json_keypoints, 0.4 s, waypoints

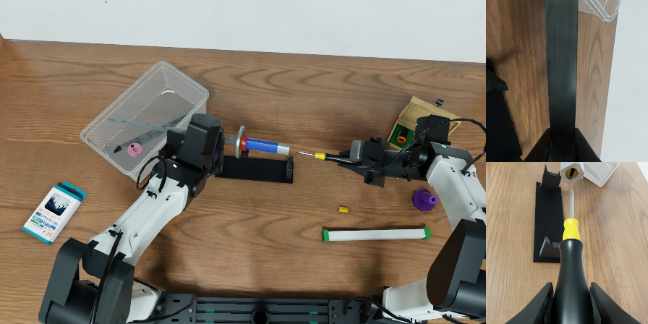R 331 -173 168, 30 80 -52, 93 -13 33, 24. L 376 124 162, 72 -15 -68, 68 -8 73, 14. Camera -23 57 933, 41 0 -91, 4 -100 2
{"right": {"points": [295.7, -269.7, 230.6, 310.5, -170.4, 161.1, 352.0, -176.3, 175.8]}, "left": {"points": [289.7, 142.9, 244.0, 387.2, 123.1, 174.8, 364.2, 125.7, 150.0]}}

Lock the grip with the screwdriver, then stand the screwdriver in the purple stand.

{"right": {"points": [295.7, -269.7, 231.9, 316.5, -170.3, 166.1, 345.7, -174.5, 176.5]}, "left": {"points": [289.7, 143.0, 244.0, 382.5, 123.7, 169.7, 368.9, 125.2, 155.1]}}
